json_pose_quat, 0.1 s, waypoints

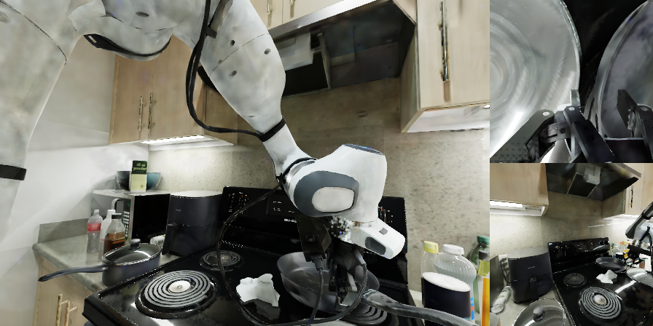R 496 -324 64, 31 11 -94, 91 25 33, 42. Camera -25 -296 326, 92 37 8, 37 -93 3
{"arm": {"position": [0.496, -0.324, 0.064], "rotation": [0.094, 0.597, 0.785, 0.139], "gripper": 0.042}}

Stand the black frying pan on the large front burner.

{"arm": {"position": [0.508, -0.328, 0.044], "rotation": [0.103, 0.589, 0.789, 0.140]}}
